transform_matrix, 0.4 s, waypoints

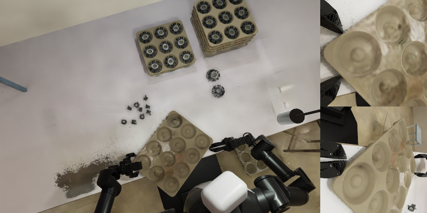R 228 -151 17, 3 81 -58, 100 -5 -2, 1. L 287 335 8, -4 -41 -91, -99 12 -1, 92. Camera 334 166 1464, 18 -6 -98, -31 -95 0
right matrix: 0.043 0.999 0.027 0.228 0.582 -0.047 0.812 -0.151 0.812 -0.019 -0.584 0.017; gripper: 0.001
left matrix: -0.110 -0.993 -0.038 0.287 -0.906 0.116 -0.406 0.335 0.408 -0.010 -0.913 0.008; gripper: 0.092

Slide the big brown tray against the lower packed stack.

right matrix: 0.043 0.997 0.059 0.244 0.589 -0.073 0.805 -0.158 0.807 0.000 -0.590 0.020; gripper: 0.002
left matrix: -0.091 -0.995 -0.040 0.281 -0.903 0.100 -0.419 0.328 0.421 -0.002 -0.907 0.009
